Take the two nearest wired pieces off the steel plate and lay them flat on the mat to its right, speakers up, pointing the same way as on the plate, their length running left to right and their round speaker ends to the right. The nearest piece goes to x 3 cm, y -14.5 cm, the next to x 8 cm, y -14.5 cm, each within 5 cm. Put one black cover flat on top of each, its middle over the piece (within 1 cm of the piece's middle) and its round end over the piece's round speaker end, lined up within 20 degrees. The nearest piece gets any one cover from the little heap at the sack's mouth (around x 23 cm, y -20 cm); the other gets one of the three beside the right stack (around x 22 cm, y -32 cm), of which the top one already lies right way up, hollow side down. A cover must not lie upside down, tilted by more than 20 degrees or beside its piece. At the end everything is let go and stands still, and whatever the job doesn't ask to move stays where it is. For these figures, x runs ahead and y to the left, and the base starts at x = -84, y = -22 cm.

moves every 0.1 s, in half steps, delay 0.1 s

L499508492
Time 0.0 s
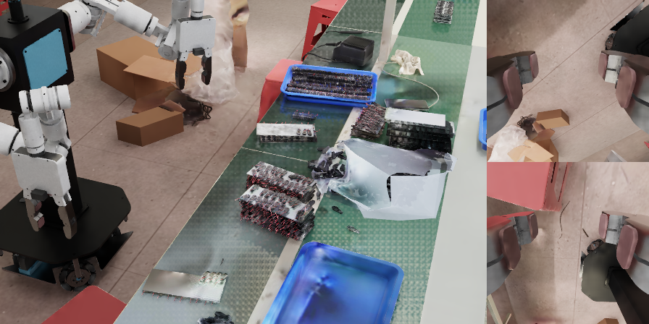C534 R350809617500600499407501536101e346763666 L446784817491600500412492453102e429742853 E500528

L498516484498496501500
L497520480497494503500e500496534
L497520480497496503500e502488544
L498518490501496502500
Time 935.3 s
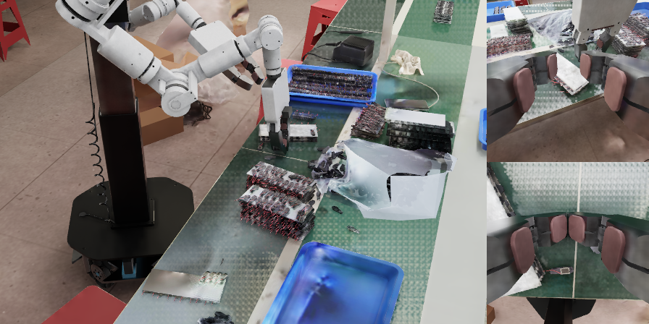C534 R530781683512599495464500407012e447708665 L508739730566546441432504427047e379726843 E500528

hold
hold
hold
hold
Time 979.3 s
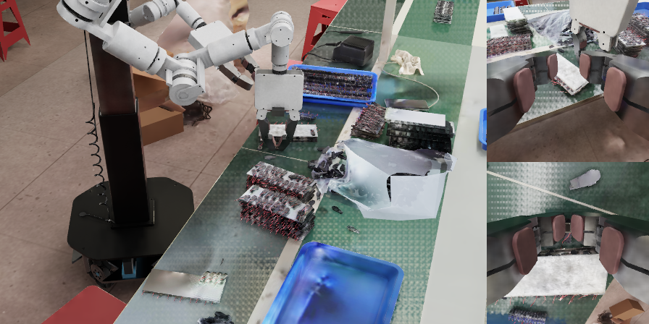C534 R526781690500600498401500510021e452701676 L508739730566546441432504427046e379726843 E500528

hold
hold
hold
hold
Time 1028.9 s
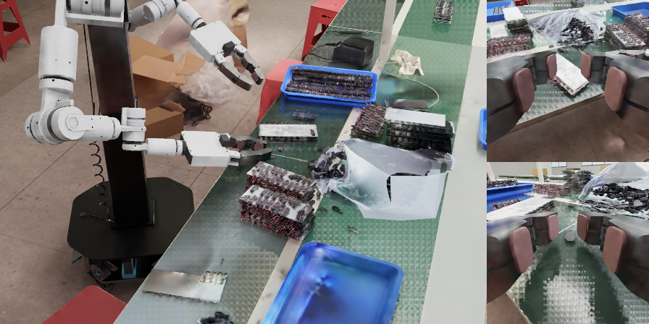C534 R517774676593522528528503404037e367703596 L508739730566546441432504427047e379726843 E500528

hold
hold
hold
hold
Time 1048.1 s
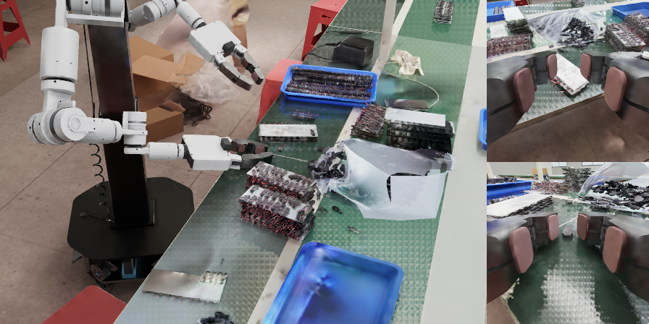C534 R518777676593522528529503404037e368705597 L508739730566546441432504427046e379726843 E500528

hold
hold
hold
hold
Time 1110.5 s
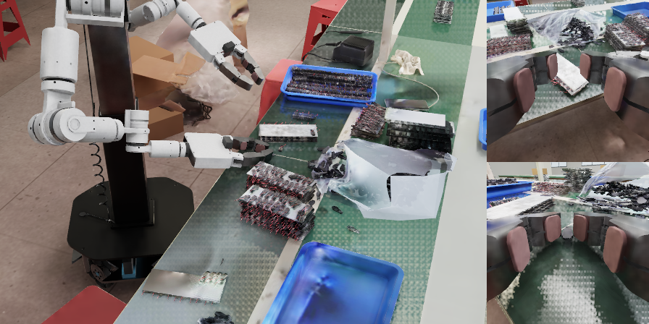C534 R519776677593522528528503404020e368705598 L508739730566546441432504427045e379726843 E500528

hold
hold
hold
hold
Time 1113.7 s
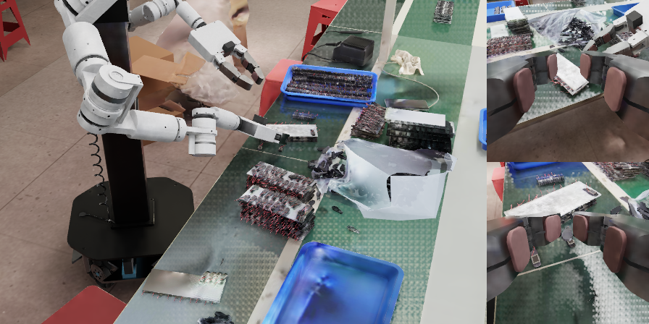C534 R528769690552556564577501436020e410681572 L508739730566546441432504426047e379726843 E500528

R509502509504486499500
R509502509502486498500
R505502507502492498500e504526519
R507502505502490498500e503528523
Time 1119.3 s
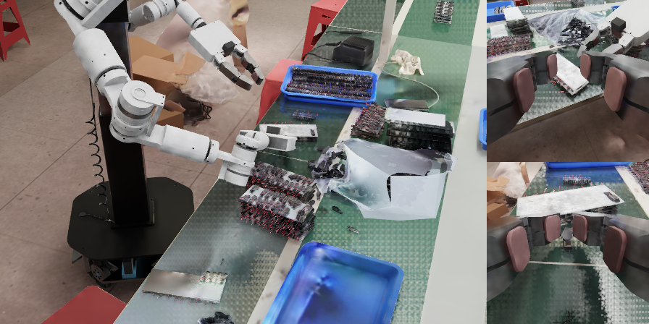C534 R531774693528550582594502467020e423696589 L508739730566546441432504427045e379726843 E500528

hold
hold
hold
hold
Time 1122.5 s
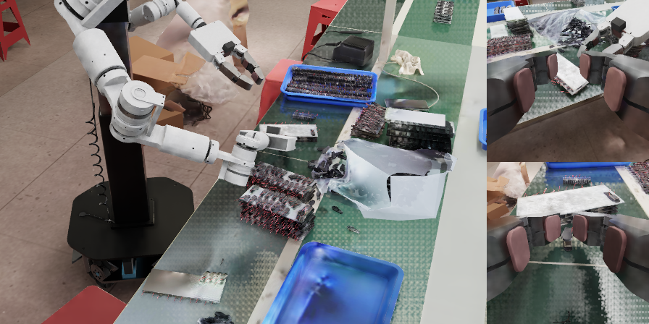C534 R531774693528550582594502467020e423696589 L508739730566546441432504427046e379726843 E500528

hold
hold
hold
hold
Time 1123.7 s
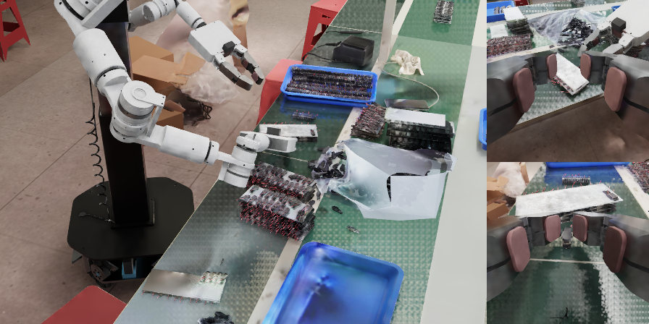C534 R531774692528550582594502467020e423697589 L508739730566546441432504427047e379726843 E500528

R500504500
R500506500
R500506500
R500504500
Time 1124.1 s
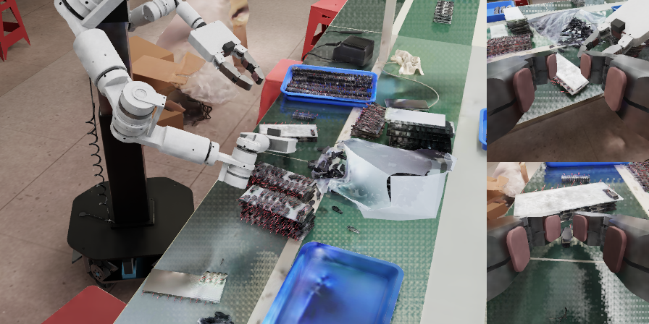C534 R531775692528550582594502467020e424697590 L508739730566546441432504427048e379726843 E500528

hold
hold
hold
hold
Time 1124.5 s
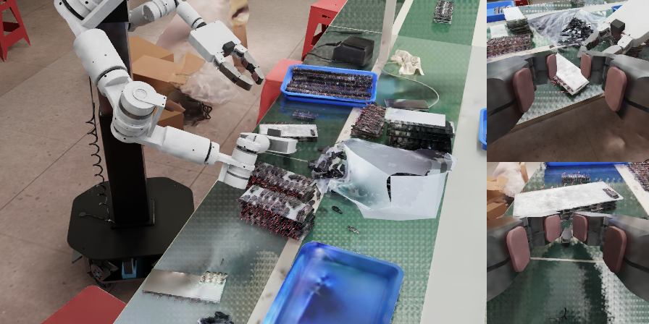C534 R531775692528550582594502467020e424697590 L508739730566546441432504427048e379726843 E500528

hold
hold
hold
hold
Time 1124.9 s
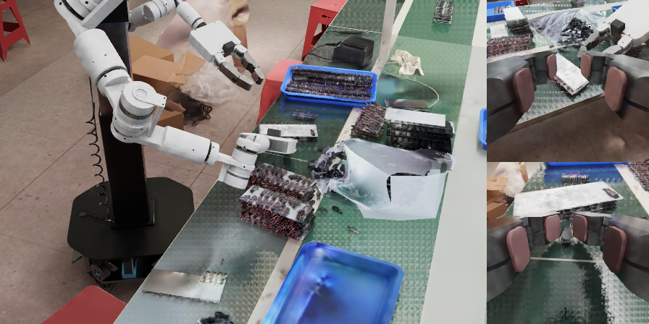C534 R531775692528550582594502467020e424697590 L508739730566546441432504427048e379726843 E500528

hold
hold
hold
hold
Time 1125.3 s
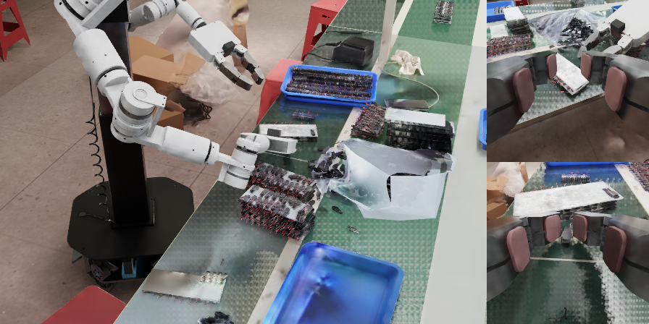C534 R531775692528550582594502467020e424697590 L508739730566546441432504427047e379726843 E500528

hold
hold
hold
hold
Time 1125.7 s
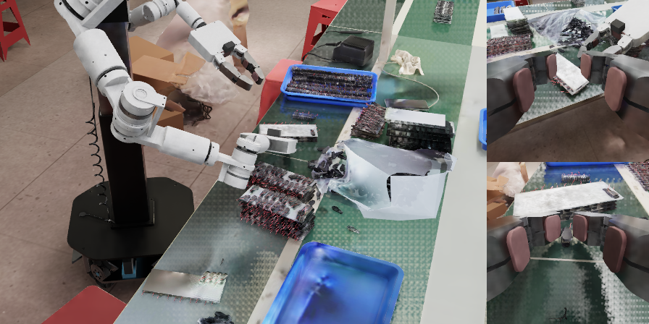C534 R531775692528550582594502467020e424697590 L508739730566546441432504427047e379726843 E500528

hold
hold
hold
hold
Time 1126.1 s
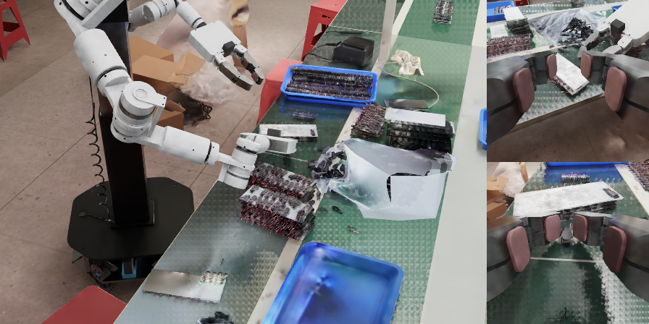C534 R531775692528550582594502467020e424697590 L508739730566546441432504427047e379726843 E500528

hold
hold
hold
hold
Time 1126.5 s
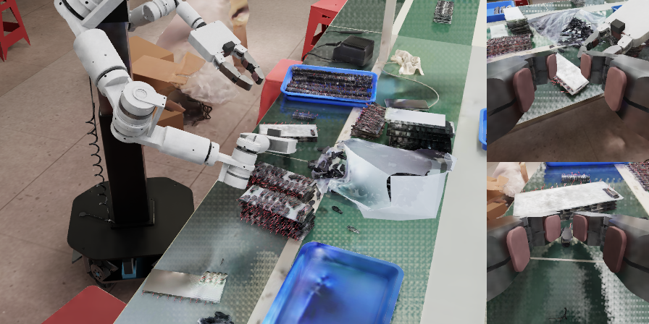C534 R531775692528550582594502467020e424697590 L508739730566546441432504427047e379726843 E500528

hold
hold
hold
hold
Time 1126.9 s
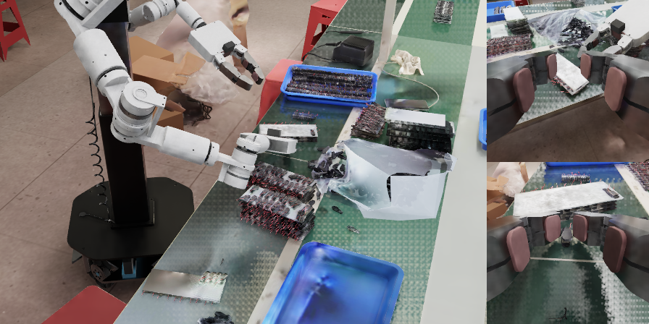C534 R531775692528550582594502467020e424697590 L508739730566546441432504427046e379726843 E500528

hold
hold
hold
hold
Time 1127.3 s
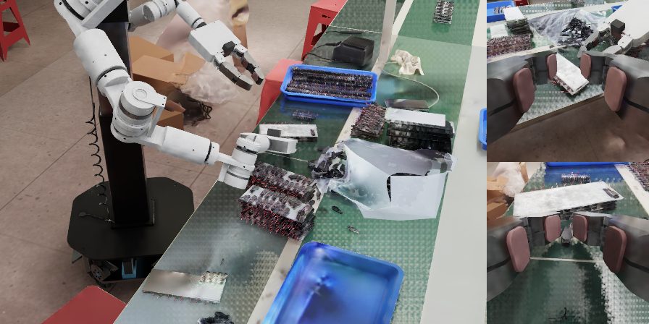C534 R531776692528550582594502467020e424697590 L508739730566546441432504427046e379726843 E500528

hold
hold
hold
hold
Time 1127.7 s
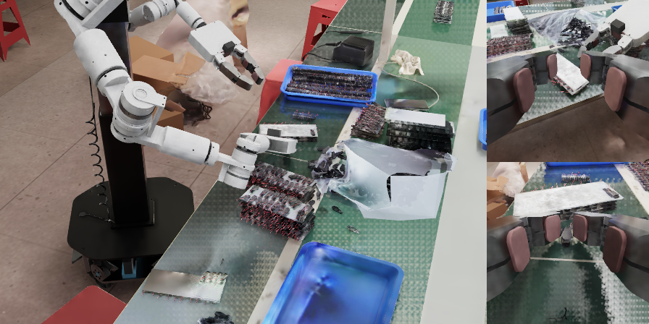C534 R531776692528550582594502467020e424697590 L508739730566546441432504427045e379726843 E500528

hold
hold
hold
hold
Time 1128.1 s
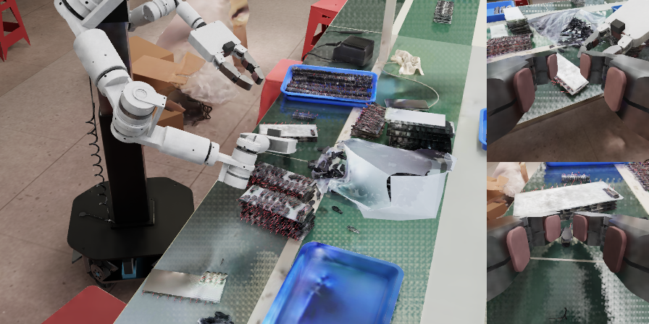C534 R531776692528550582594502467020e424697590 L508739730566546441432504427045e379726843 E500528

hold
hold
hold
hold
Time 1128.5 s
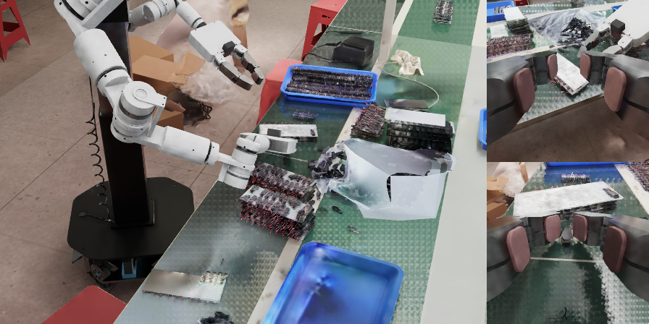C534 R531776692528550582594502467020e424697590 L508739730566546441432504427045e379726843 E500528

hold
hold
hold
hold
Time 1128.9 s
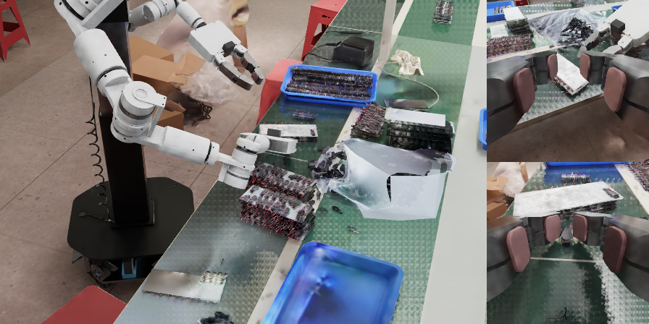C534 R531776692528550582594502467020e424697590 L508739730566546441432504427045e379726843 E500528

hold
hold
hold
hold
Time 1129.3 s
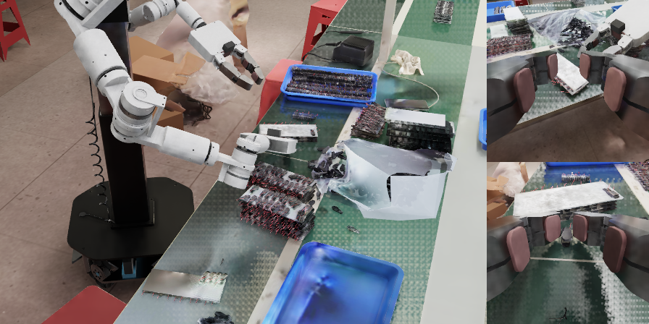C534 R531776692528550582594502467020e424697590 L508739730566546441432504427045e379726843 E500528

hold
hold
hold
hold
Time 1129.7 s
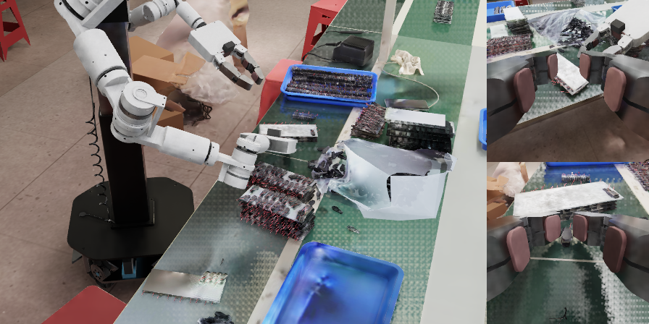C534 R531776692528550582594502467020e424697590 L508739730566546441432504427045e379726843 E500528

hold
hold
hold
hold
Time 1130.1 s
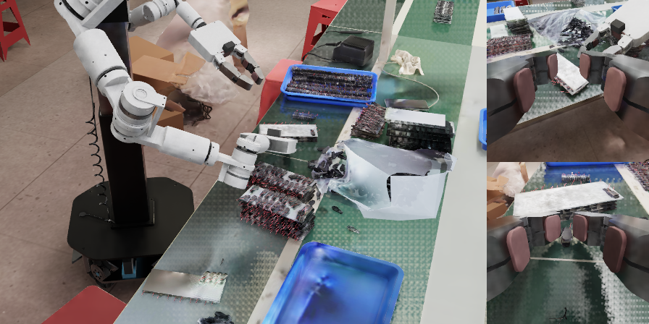C534 R531776692528550582594502467020e424697590 L508739730566546441432504427046e379726843 E500528

hold
hold
hold
hold
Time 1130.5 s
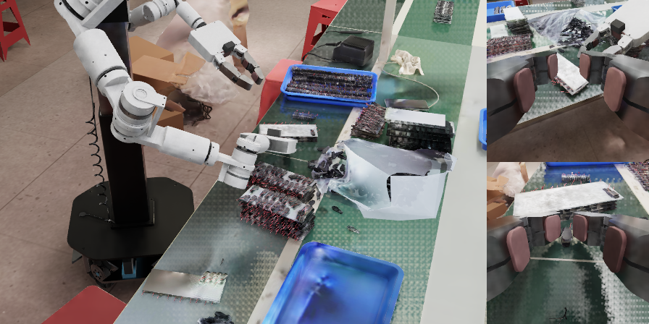C534 R531776692528550582594502467020e424697590 L508739730566546441432504427044e379726843 E500528

hold
hold
hold
hold
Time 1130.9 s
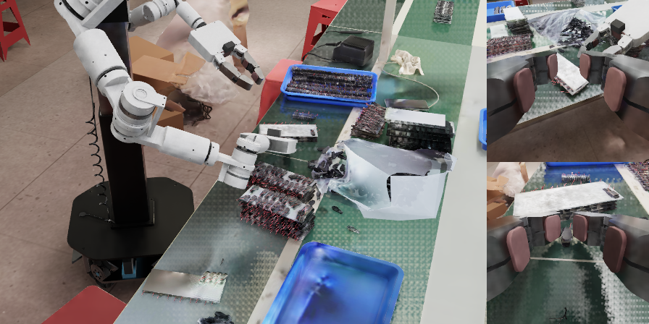C534 R531776692528550582594502467020e424697590 L508739730566546441432504427046e379726843 E500528

hold
hold
hold
hold
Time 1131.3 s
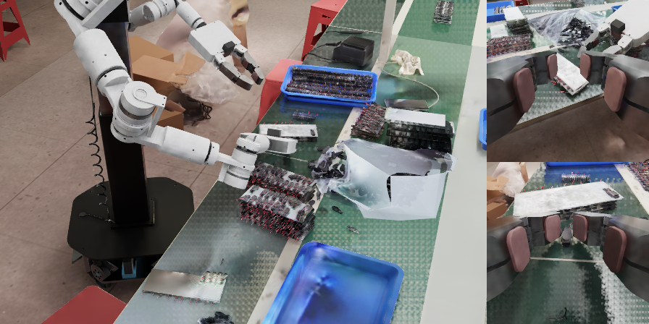C534 R531776692528550582594502467020e424697590 L508739730566546441432504427047e379726843 E500528

hold
hold
hold
hold
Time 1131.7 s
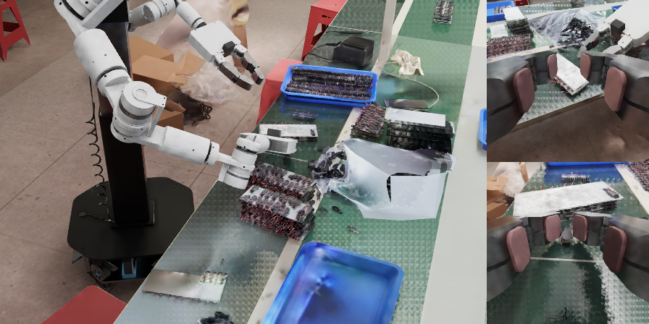C534 R531776692528550582594502467020e424697590 L508739730566546441432504427047e379726843 E500528

hold
hold
hold
hold
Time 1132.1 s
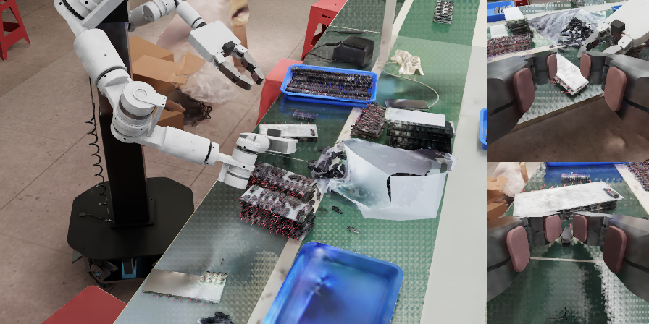C534 R531776692528550582594502467020e424697590 L508739730566546441432504427047e379726843 E500528

hold
hold
hold
hold
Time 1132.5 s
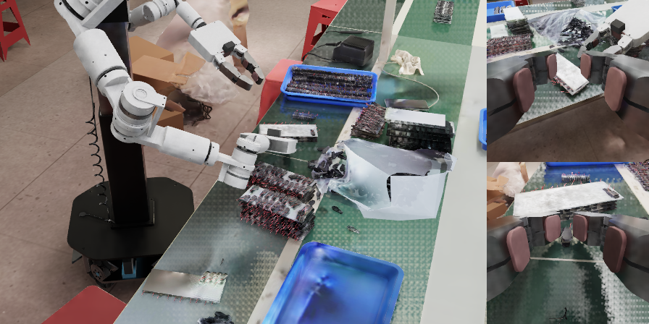C534 R531776692528550582594502467020e424697590 L508739730566546441432504427048e379726843 E500528

hold
hold
hold
hold
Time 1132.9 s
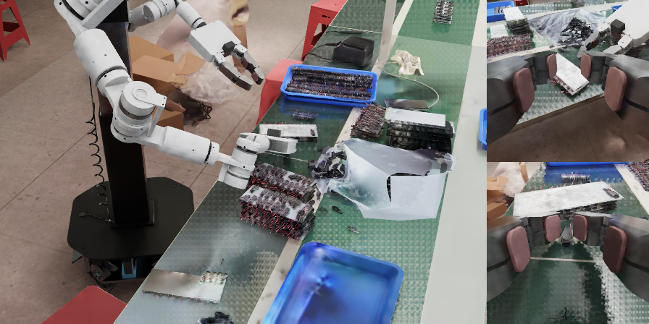C534 R531776692528550582594502467020e424697590 L508739730566546441432504427048e379726843 E500528

hold
hold
hold
hold
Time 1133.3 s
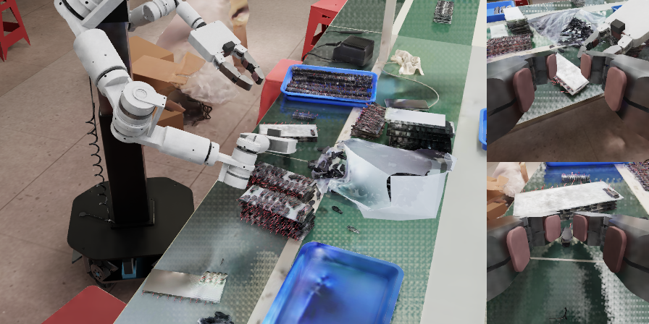C534 R531776692528550582594502467020e424697590 L508739730566546441432504427048e379726843 E500528

hold
hold
hold
hold
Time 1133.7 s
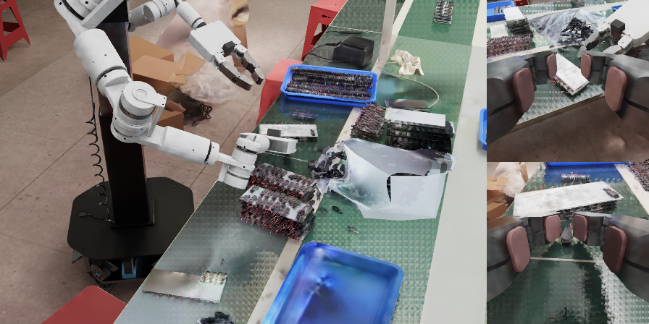C534 R531776692528550582594502467020e424697590 L508739730566546441432504427048e379726843 E500528

hold
hold
hold
hold
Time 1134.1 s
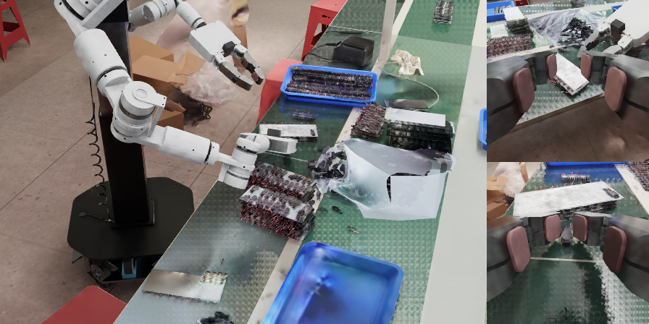C534 R531776692528550582594502467020e424697590 L508739730566546441432504427047e379726843 E500528

hold
hold
hold
hold
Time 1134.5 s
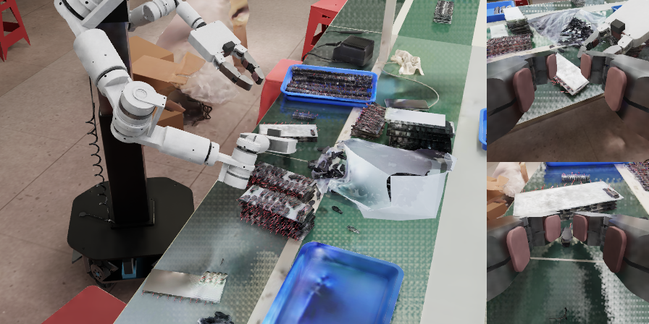C534 R531776692528550582594502467020e424697590 L508739730566546441432504427047e379726843 E500528

hold
hold
hold
hold
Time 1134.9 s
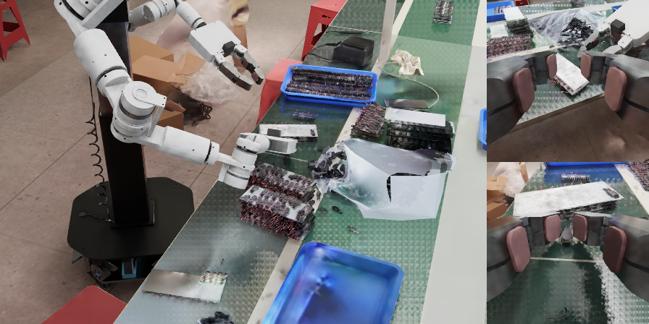C534 R531776692528550582594502467020e424697590 L508739730566546441432504427047e379726843 E500528

hold
hold
hold
hold
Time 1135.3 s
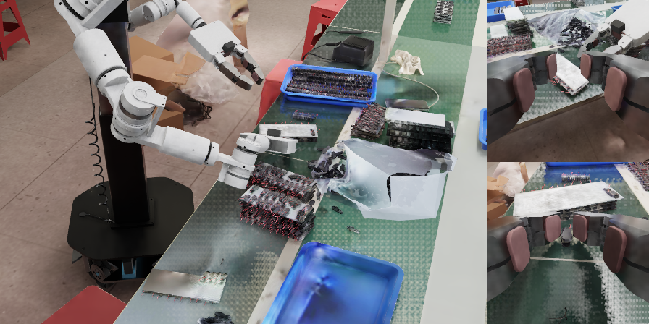C534 R531776692528550582594502467020e424697590 L508739730566546441432504427047e379726843 E500528

hold
hold
hold
hold
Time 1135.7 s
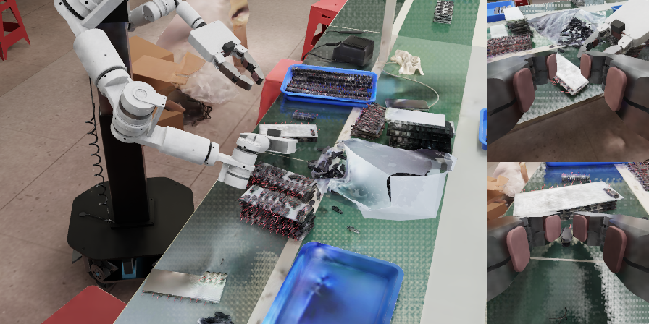C534 R531776692528550582594502467020e424697590 L508739730566546441432504427047e379726843 E500528

hold
hold
hold
hold
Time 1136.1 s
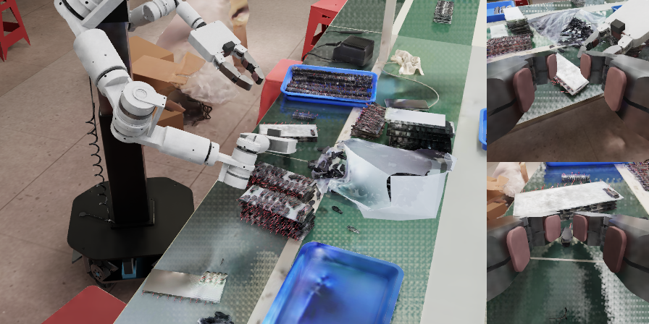C534 R531776692528550582594502467020e424697590 L508739730566546441432504427046e379726843 E500528

hold
hold
hold
hold
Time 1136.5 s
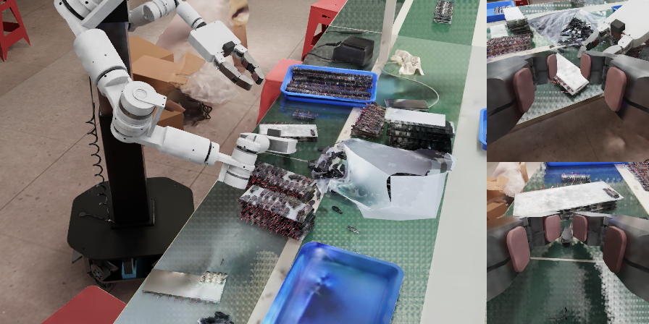C534 R531776692528550582594502467020e424697590 L508739730566546441432504427046e379726843 E500528

hold
hold
hold
hold
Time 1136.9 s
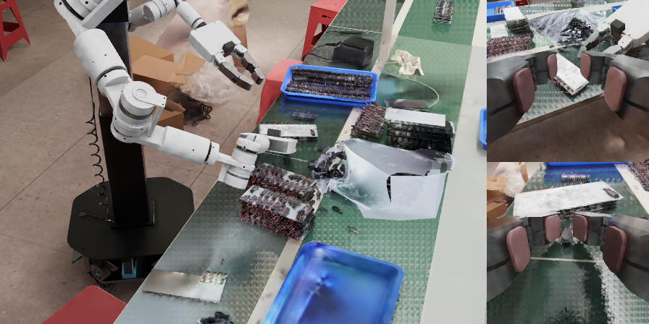C534 R531776692528550582594502467020e424697590 L508739730566546441432504427045e379726843 E500528

hold
hold
hold
hold
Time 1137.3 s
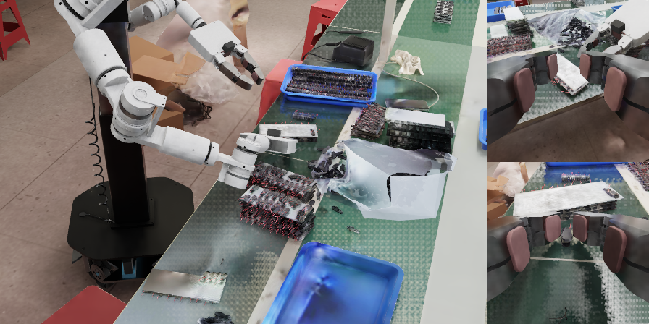C534 R531776692528550582594502467020e424697590 L508739730566546441432504427045e379726843 E500528

hold
hold
hold
hold
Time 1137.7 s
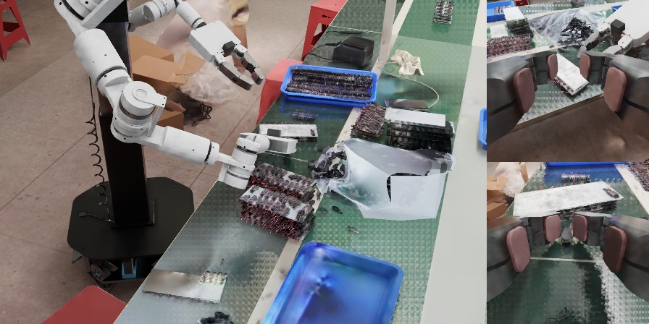C534 R531776692528550582594502467020e424697590 L508739730566546441432504427045e379726843 E500528

hold
hold
hold
hold
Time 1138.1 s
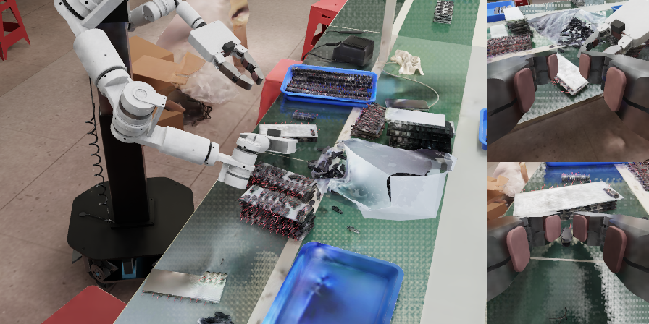C534 R531776692528550582594502467020e424697590 L508739730566546441432504427045e379726843 E500528

hold
hold
hold
hold
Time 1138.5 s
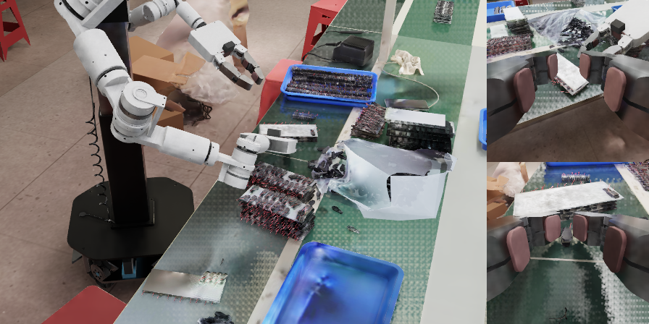C534 R531776692528550582594502467020e424697590 L508739730566546441432504427045e379726843 E500528

hold
hold
hold
hold
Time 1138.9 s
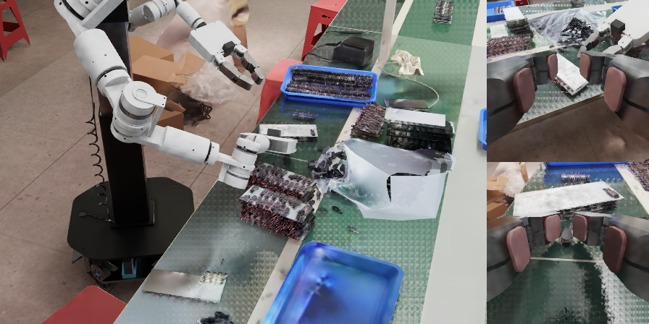C534 R531776692528550582594502467020e424697590 L508739730566546441432504427046e379726843 E500528

hold
hold
hold
hold
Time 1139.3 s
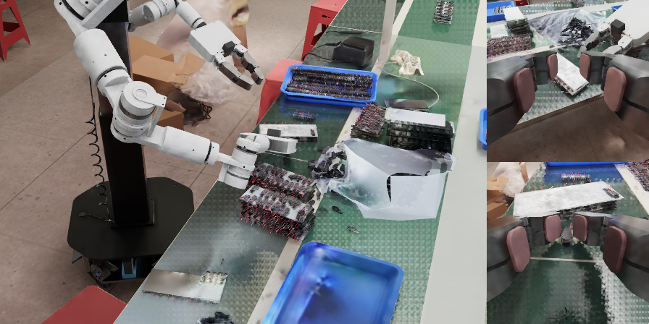C534 R531776692528550582594502467020e424697590 L508739730566546441432504427046e379726843 E500528

hold
hold
hold
hold
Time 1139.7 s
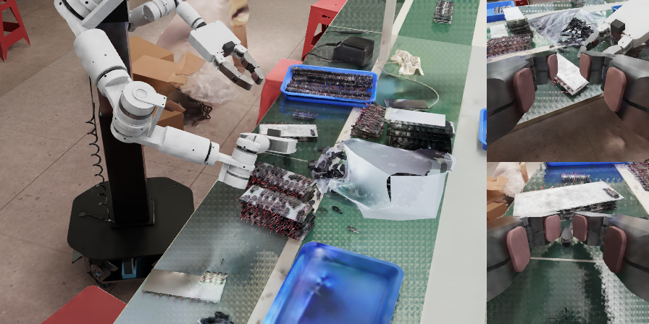C534 R531776692528550582594502467020e424697590 L508739730566546441432504427046e379726843 E500528

hold
hold
hold
hold
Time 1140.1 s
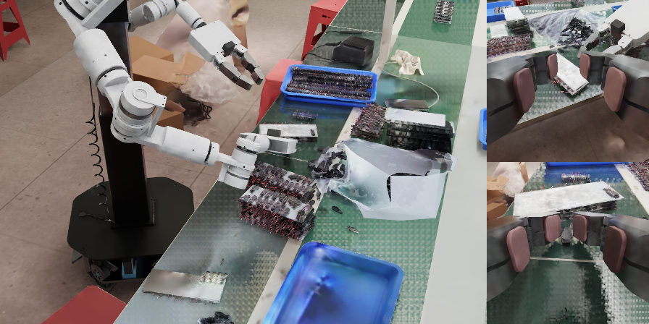C534 R531776692528550582594502467020e424697590 L508739730566546441432504427046e379726843 E500528

hold
hold
hold
hold
